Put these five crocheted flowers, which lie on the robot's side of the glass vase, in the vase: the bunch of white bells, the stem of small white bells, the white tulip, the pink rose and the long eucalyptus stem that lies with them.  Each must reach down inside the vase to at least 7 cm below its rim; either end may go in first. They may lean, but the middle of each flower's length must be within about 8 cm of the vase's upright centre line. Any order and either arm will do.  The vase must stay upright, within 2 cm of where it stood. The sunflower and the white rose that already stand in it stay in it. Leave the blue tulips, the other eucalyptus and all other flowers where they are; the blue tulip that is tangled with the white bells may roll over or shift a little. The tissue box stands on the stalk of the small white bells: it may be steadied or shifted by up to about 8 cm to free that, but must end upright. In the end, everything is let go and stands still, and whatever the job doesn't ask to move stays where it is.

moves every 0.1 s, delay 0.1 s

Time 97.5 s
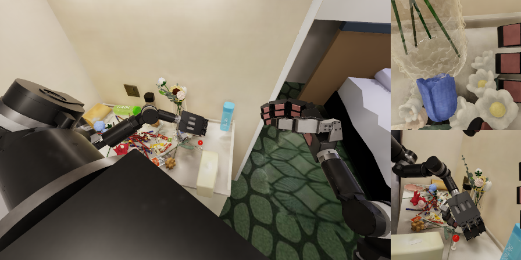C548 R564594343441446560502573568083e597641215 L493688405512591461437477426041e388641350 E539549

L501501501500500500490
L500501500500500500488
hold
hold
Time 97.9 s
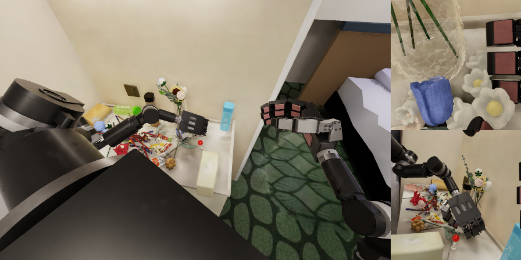C548 R564594343441446560502573568083e597641215 L493688405512591461437477426031e389641350 E539549

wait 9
L501499499
L502498498499501500500
L504497495498503500500
L505496494498503500500
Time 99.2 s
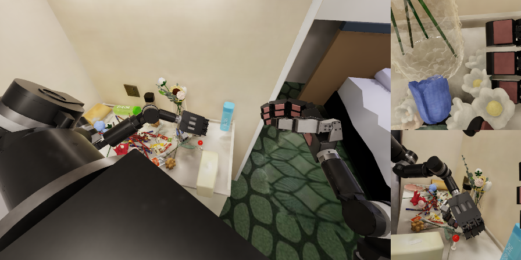C548 R564594343441446560502573568083e597641215 L494687404511590459435475428031e390641351 E539549

L505495493497503500500
L506494492497503500500
L507493492497502501500
L507493490497502501500
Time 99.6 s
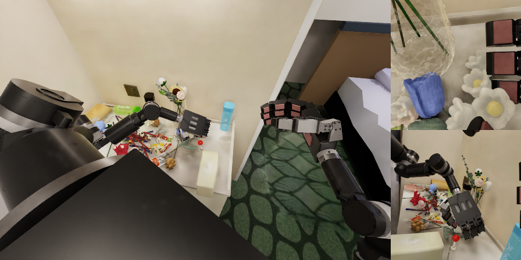C548 R564594343441446560502573568083e597641215 L497685400509588454433471432031e392640353 E539549

L507490490498501501500
L505489489498499501500
L504484489499497501500
L503481488500495502500
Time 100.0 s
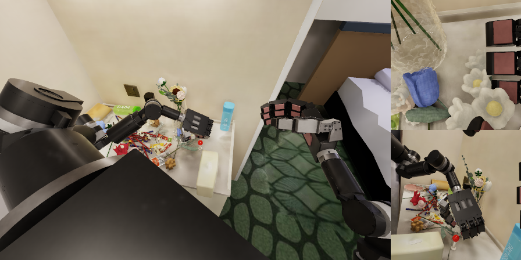C548 R564594343441446560502573568083e597641215 L499680395508587451435467432031e394640354 E539549

L502480489501495501500
L501479489501495501500
L500485492501496501500
L501490496501497500500
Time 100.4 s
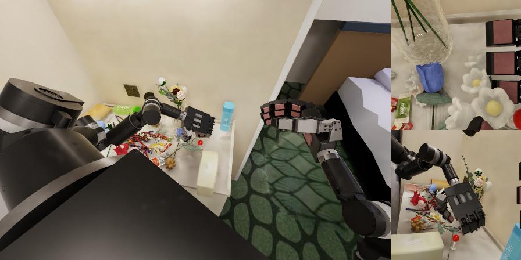C548 R564594343441446560502573568083e597641215 L499672391510587452441467427031e396641353 E539549

L501495498
hold
hold
hold
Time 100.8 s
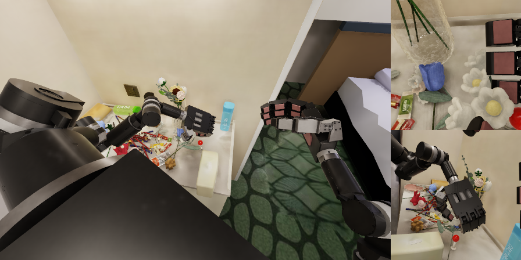C548 R564594343441446560502573568083e597641215 L499671390511587453442467426031e397642353 E539549

L502494501502500499500
L503489503503500498500
L507479505505500496500
L511469507508499494500
L514458509510499492500
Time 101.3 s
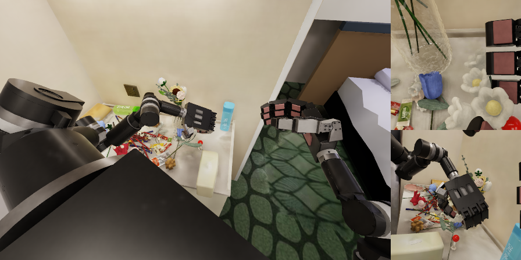C548 R564594343441446560502573568083e597641215 L502661393516590460441477423031e399641353 E539549

L516450510512499490500
L516447511514498490500
L515445512514498490500
L513442513514497489500
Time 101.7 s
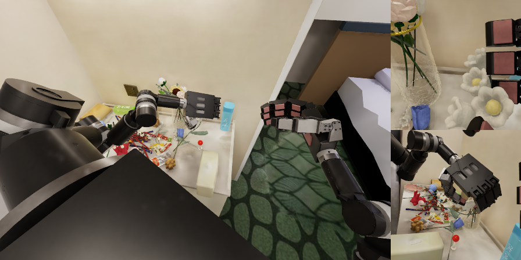C548 R564594343441446560502573568083e597641215 L509638397531593479441502419031e403641355 E539549

L510443513515496490500
L506442514516496490500
L503442514515495490500
L499443516515494491500
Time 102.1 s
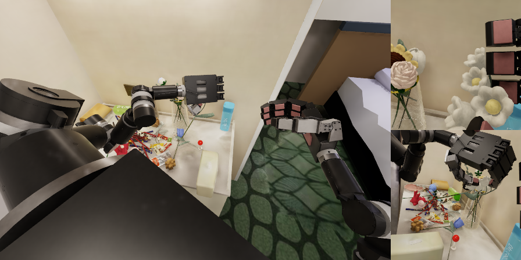C548 R564594343441446560502573568083e597641215 L512613404546589504449529419031e410641356 E539549

L497444517516493491500
L492446518517491490500
L487446518518491490500
L481453519517489492500
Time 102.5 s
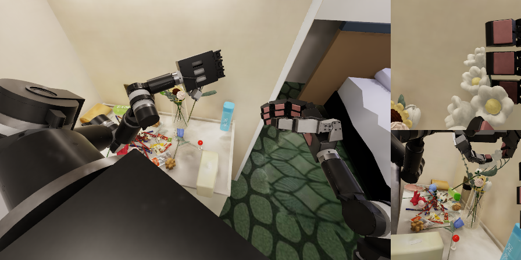C548 R564594343441446560502573568083e597641215 L508588412556576533466557425031e416642355 E539549

L476455520517487492500e520512478
L471461520518487492500e520517469
L468467519517486492500
L463476518516484493500
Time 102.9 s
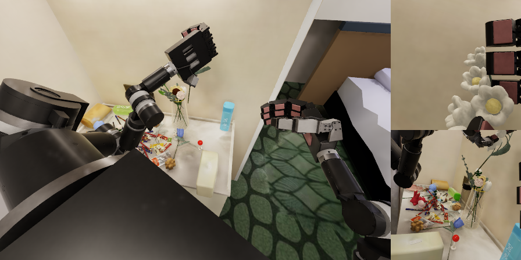C548 R564594343441446560502573568083e597641215 L495569421553556564488579440031e423646344 E539549

L459483517515483494500e528516448
L458491514513483494500e517511456
L458494512513483495500
L464498510511486497500
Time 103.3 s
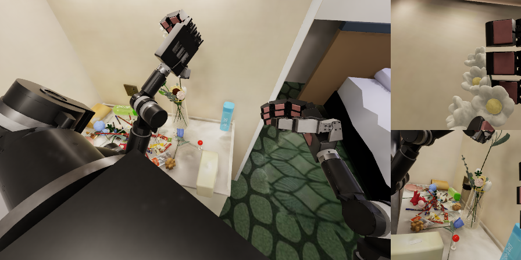C548 R564594343441446560502573568083e597641215 L476561427536533587509592461031e430651328 E539549

L471500507508488497500
L479501505506491498500e503502488
L487502504503495499500
L494501502
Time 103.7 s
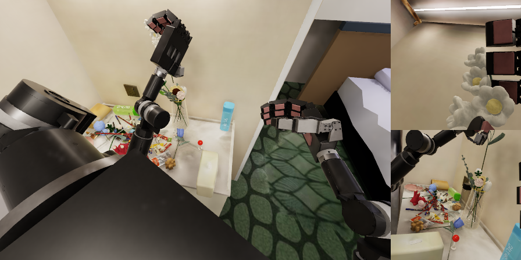C548 R564594343441446560502573568083e597641215 L467561430524524594516595472031e430653322 E539549

hold
hold
hold
L500503500500501500500
L501506500499502499500
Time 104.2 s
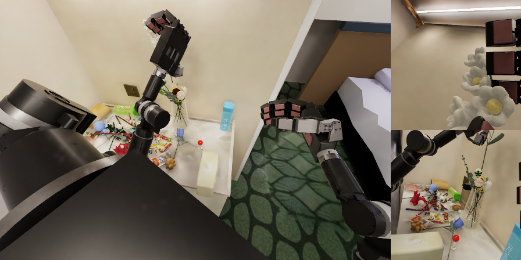C548 R564594343441446560502573568083e597641215 L466562430524523594516595472031e429653321 E539549

L502511500498502499500
L503514500497503499500
L503518499497503499500
L503518498498502500500
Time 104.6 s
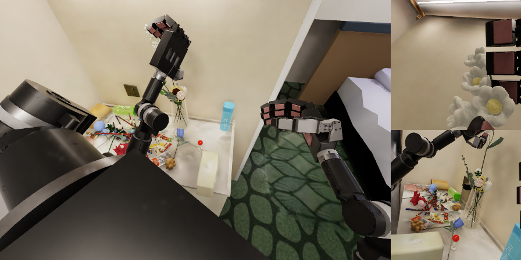C548 R564594343441446560502573568083e597641215 L467567429528526592517593468031e426654319 E539549

L503519498
L503519498
L503519498
L503519498
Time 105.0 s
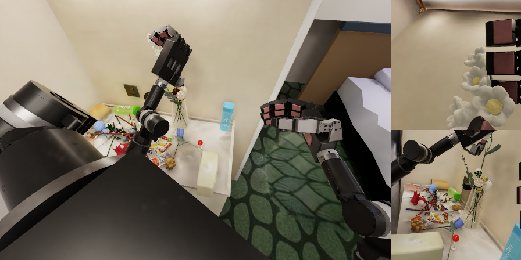C548 R564594343441446560502573568083e597641215 L469575429529527592516593467031e422655315 E539549

L504518498
L504517498
L504515498e485501499
L504513498e485501501
